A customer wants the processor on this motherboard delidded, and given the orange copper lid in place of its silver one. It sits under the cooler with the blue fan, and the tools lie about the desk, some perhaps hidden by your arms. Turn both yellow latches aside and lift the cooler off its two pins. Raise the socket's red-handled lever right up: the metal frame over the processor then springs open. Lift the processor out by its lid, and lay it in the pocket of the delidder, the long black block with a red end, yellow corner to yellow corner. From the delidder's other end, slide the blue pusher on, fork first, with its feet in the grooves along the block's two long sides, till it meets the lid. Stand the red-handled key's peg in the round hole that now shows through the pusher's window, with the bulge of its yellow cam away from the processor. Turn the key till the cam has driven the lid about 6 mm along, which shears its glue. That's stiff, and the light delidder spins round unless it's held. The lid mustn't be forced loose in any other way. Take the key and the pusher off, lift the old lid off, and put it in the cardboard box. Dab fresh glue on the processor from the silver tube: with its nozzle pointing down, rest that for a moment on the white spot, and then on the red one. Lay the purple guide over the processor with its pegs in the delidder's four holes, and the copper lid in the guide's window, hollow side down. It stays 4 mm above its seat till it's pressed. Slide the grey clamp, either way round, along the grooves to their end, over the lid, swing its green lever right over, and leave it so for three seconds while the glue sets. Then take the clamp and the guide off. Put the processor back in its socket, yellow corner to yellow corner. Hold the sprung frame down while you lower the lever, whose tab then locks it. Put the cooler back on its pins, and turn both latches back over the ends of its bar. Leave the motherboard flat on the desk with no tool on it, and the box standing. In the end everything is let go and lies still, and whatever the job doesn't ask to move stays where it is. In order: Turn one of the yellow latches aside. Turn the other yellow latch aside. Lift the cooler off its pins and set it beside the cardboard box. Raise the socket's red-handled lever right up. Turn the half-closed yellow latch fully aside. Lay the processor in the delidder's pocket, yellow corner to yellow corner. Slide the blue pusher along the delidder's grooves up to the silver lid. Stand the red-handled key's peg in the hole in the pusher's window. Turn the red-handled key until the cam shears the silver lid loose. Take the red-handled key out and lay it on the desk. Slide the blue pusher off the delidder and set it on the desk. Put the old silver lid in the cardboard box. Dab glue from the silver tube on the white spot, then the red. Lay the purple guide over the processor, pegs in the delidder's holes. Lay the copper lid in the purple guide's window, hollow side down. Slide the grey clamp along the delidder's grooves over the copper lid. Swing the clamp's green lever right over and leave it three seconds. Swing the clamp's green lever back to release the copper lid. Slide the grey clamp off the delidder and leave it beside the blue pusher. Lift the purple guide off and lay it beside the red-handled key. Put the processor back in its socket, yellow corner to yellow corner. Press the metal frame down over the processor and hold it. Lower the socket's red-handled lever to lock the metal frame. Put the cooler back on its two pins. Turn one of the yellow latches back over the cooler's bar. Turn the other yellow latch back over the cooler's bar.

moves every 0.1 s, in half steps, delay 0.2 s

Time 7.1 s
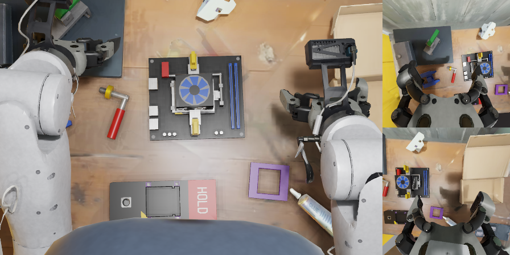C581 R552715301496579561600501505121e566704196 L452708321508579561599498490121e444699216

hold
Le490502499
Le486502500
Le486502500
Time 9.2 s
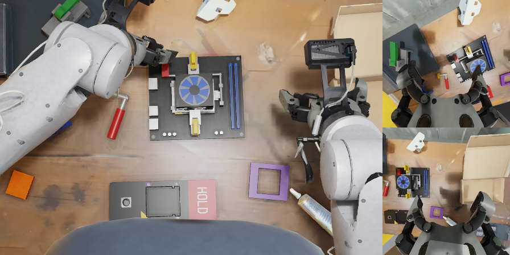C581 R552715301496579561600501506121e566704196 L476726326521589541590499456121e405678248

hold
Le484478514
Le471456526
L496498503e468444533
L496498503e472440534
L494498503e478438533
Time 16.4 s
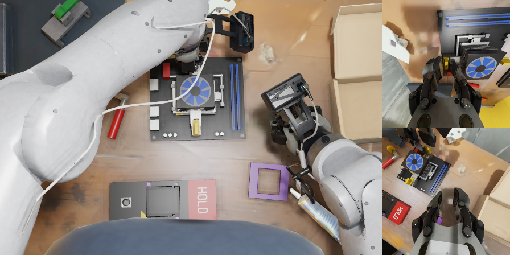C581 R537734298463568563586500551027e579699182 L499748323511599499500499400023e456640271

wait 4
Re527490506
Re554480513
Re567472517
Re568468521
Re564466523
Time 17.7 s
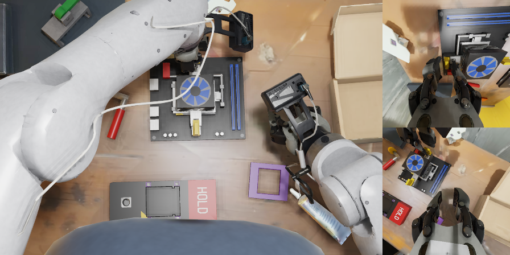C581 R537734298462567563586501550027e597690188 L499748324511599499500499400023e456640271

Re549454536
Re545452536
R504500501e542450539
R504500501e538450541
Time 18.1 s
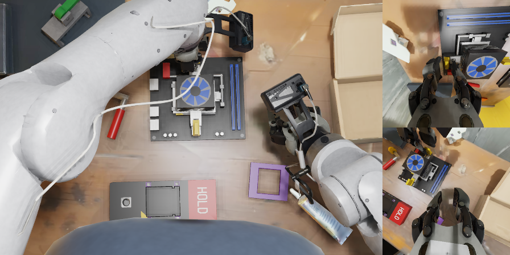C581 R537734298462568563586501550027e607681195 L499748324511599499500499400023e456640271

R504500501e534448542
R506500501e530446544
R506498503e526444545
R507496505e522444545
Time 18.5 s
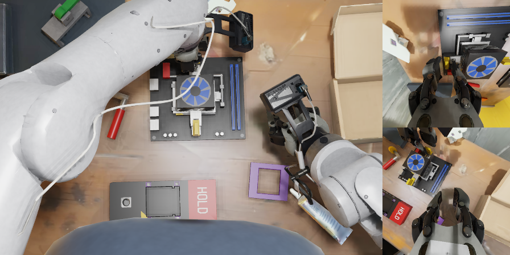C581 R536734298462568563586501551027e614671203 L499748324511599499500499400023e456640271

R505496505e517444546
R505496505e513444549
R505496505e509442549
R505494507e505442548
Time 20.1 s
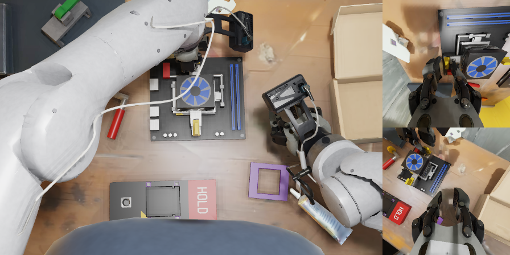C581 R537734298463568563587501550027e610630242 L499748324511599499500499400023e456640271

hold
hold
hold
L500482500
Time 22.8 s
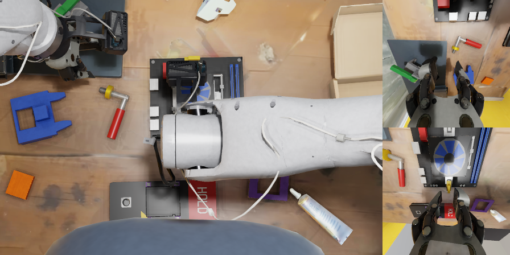C581 R500744288498597525600501502027e565636267 L451734317528596500502499400040e414612272

R500520500e468480504
R505502505
R500500502502500500473
R500500498500500500473
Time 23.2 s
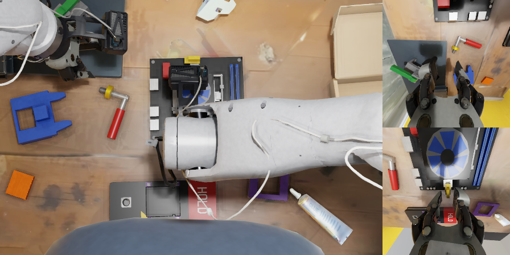C581 R501749288498597525600501502027e561637268 L451734317528596500502499400040e414612272

R501502496500500500486
R499502496500500500494
R499502496498500500494
R499502496498500500494
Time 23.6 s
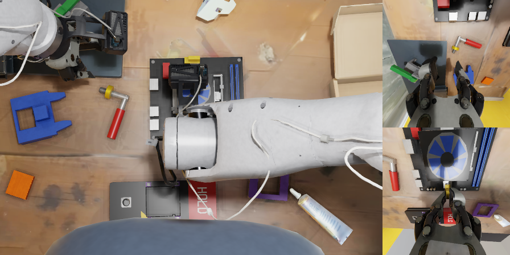C581 R501749289498597526600501502007e561636268 L451734317528596500502499400040e414612272

R499502496500454500494
R499502496500408500494
R505500495499394496494
R507500495501394496494
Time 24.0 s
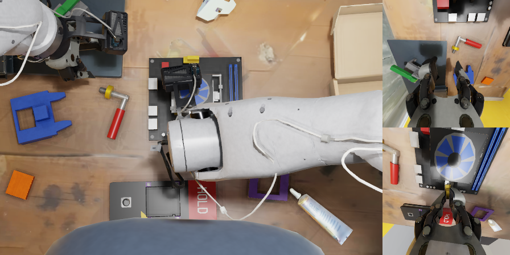C581 R500749289491596525597503525007e560632268 L451734317528596500502499400040e414612272

R509500495501396496494
R510502499501398496494
R508502503501396496494
R508500503503396495494
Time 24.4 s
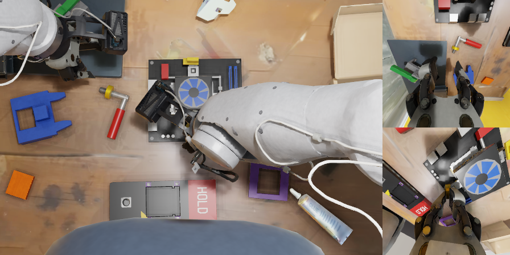C581 R499749288476596511549502587007e552620267 L451734317528596500502499400040e414612272

R509502505502444498494
R505502507502488498494e502504502
R503500506502500500518
R503500506502502500518
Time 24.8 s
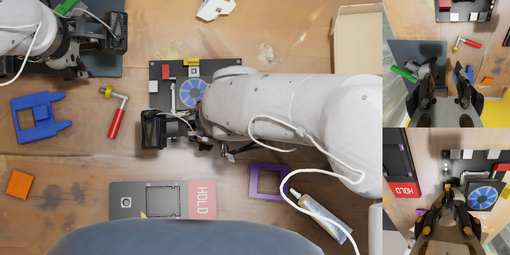C581 R500749287474597497495501600007e546618266 L451734317528596500502499400040e414612272

R501500504500502500514
hold
hold
hold
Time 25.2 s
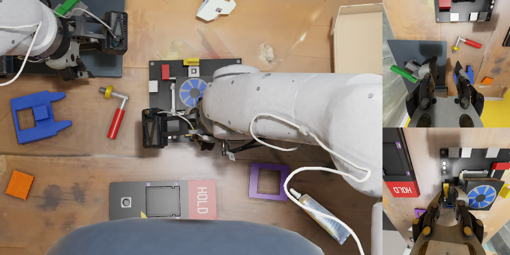C581 R500749288475597498496500600024e547618267 L451734317528596500502499400040e414612272

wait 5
R500484500
R500468500
R500450512502500502500
R501440522501500506500
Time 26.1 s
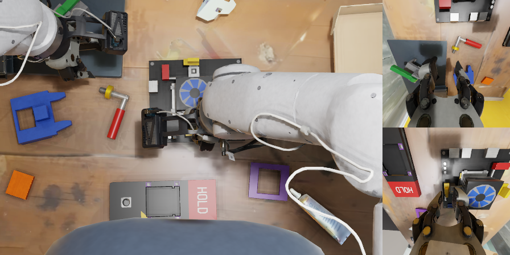C581 R500748288475597498496501600024e548617266 L451734317528596500502499400040e414612272

R504456558502502514500e536490499
R504478590500502518500
R507494582500504516540
R508502559502504512540
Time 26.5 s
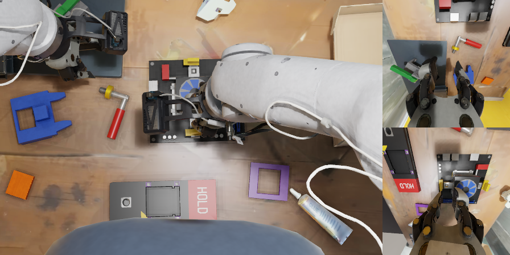C581 R500738295468595497495501600024e552612265 L451734317528596500502499400040e414612272

R508504527501502506540
R505504509502502500532
R504502499500500500520
R502500500500500500509
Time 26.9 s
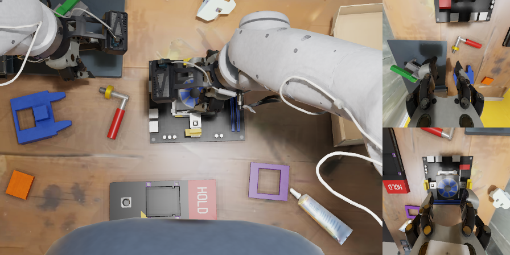C581 R500738305461592498497501600073e556617267 L451734317528596500502499400040e414612272

hold
hold
hold
hold
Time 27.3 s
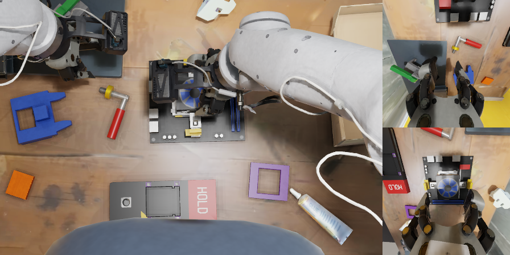C581 R500738305461592498497501600088e556618267 L451734317528596500502499400040e414612272

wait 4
R496528499
R490554497
R489558493
R489546495
R494524499
R498508498
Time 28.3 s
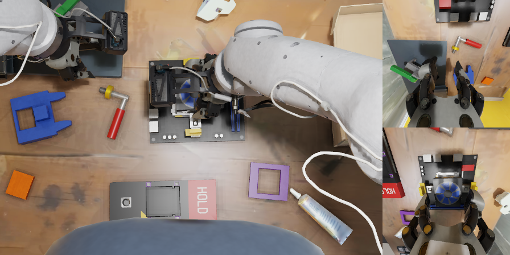C581 R499746305461592499498500600088e554624268 L451734317528596500502499400040e414612272

R500500502500500500460
R500500500500500500460
R500502500500498500460
R500502498500498500460
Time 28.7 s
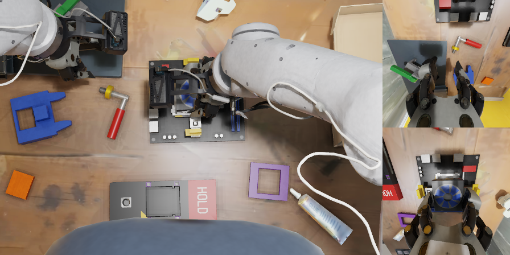C581 R499748305461592499498500600072e553626268 L451734317528596500502499400040e414612272

R500502498500500500460
R500502498500500500460
hold
hold
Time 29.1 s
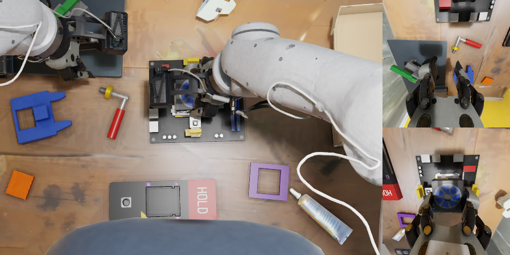C581 R499748305461592499497500600070e553626268 L451734317528596500502499400040e414612272

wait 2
R500492498
R500484498
R500460500
R498442502
R531450506
R568468507
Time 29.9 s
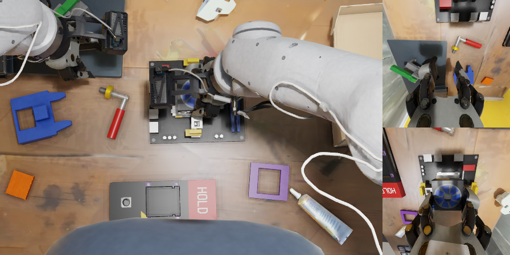C581 R499744304462593498497501600070e554622267 L451734317528596500502499400040e414612272

R610492507 L526502500
R628502508 L551506501501498504500
R636514507 L587518502501500506500
R634520508 L611530501499502506500
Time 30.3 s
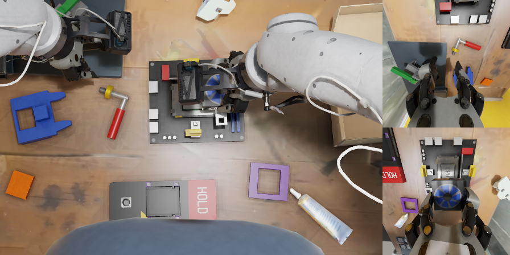C581 R514739305461592498496500600070e563617266 L454734317528596500502499400040e417613272

R606530505 L619546498499502504500
R581536505 L613558500501500506500
R538544501 L578552497
R514550500 L550540497
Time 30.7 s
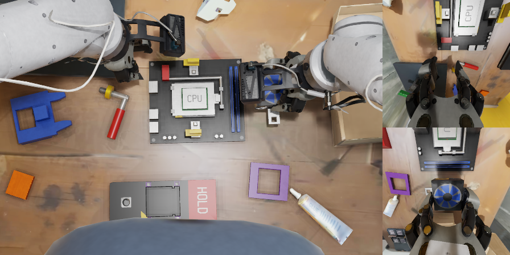C581 R538745306462592499496500600070e574619264 L475741318523597500503499400040e431619275

R498542498 L517522504
R496530501 L506508501
R495514505
R495502505
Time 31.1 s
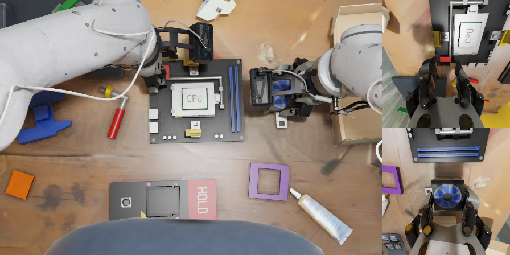C581 R542753306462592498497501600070e575626265 L484748317522597500503499400040e439627276

R496498503500500500515
R496498501500500500515
R496498501500500500513
R496498503
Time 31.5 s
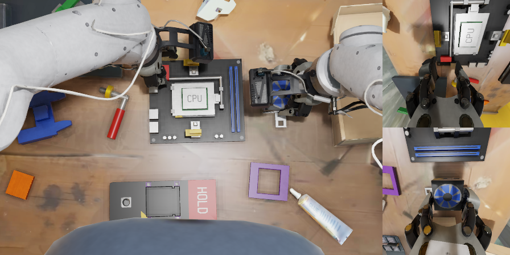C581 R542755306462592499497500600076e575628265 L484748317522598500503500400040e439627276

R496498503
R496498503
R496498503
R496498503
R496498503
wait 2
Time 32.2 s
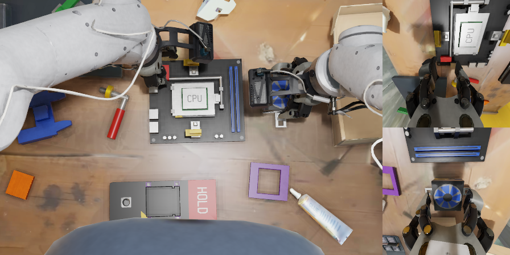C581 R542755306462593499497500600083e574628265 L484748317522598500503500400040e439627276

R500486500
R500474498
R500454502
R502442500
R503450504
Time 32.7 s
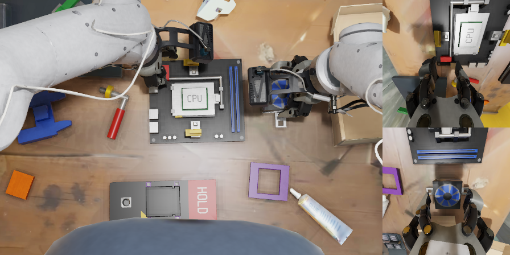C581 R541751306462592498497501600083e575625265 L484748317522598500503500400040e439627276

R504462501
R506482499
R506494499
R506500497
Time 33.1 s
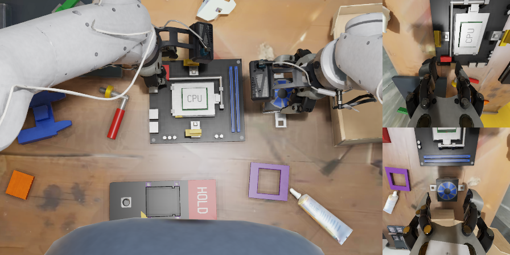C581 R541742307462592499497500600083e576618263 L484748317522598500503500400040e439627276

R504500497
R504500499
R504500499
R504500499
R504500499
R504500499
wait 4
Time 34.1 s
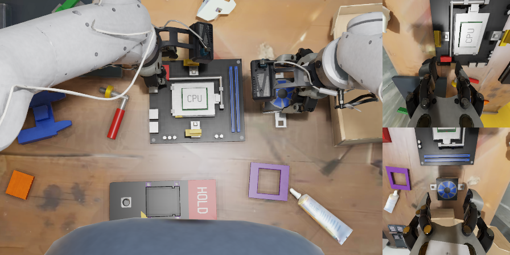C581 R541742307462592499497500600083e576617263 L484748317522598500503500400040e439628276

hold
L500522502
L503546504
L504550497
L503540495
L502520498
L502508498
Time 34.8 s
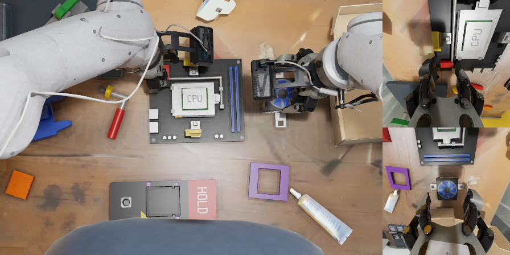C581 R541742307462592499497500600083e576617263 L485755318522598500503500400040e440634275

L502500502500502500495
L500500500500502500495
L500500500500500500492
L500500500500500500492
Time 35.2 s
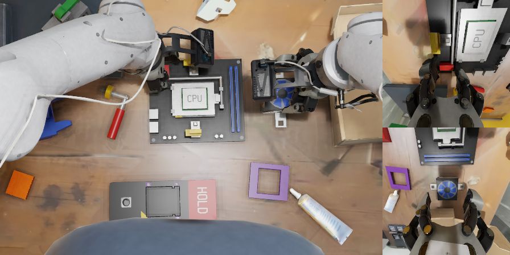C581 R541742307462592499497500600083e576617263 L485757318522598500503499400038e441636275

L500500500500500502492
L500500500500500502492
L500500500500500500495
L500500500500500500495
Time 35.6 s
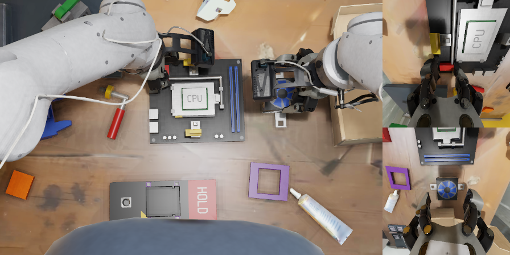C581 R541742307462592499497500600083e576617263 L485757318522598500503499400033e441636275

L500500500500500500506
hold
hold
hold
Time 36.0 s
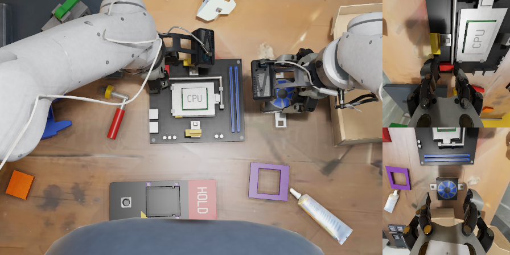C581 R541742307462592499497500600083e576617263 L485757318522598500503499400033e441636275

R492492473 L500486500
R487484447 L502472500
R475480411499500496500 L510450501502500498500
R470480383 L516436502
R471484395497498496469 L527432502499502496500
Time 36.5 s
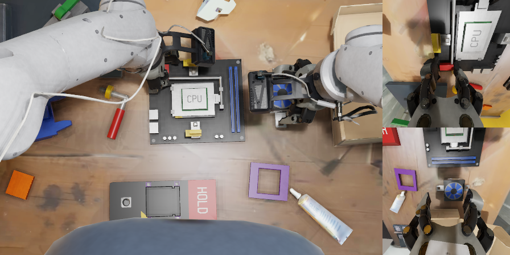C581 R539740299463593499498500600083e577613261 L485753318522598500503499400033e441633275

R482492426497500496469 L535434503
R489496467500500498481 L543440504501500496500
R496498488 L549446503501500496506
L555456502
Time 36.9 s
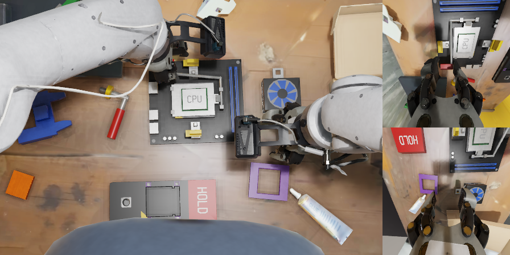C581 R535738281465594498498501600055e578605258 L491741318524597500503499400031e441623275

L561462502502502498506
L567470503
L567478505502500498506
L571488502
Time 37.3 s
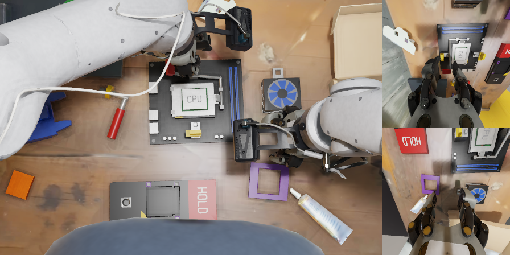C581 R534738281465594498498501600054e578605258 L502732318525597500503499400027e445620274

L571498500499502496506
L571508500
L567518501500500498506
L554520499
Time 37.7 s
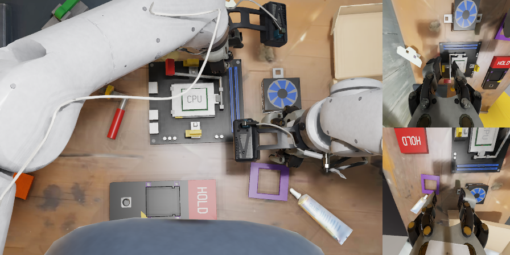C581 R534738281465594498498501600054e578605258 L516730319527596500502500400023e453624273

L540518496500500498506e519546491
L518510500500500498525e504528497
L510502499500498498526
L500500502500500500517
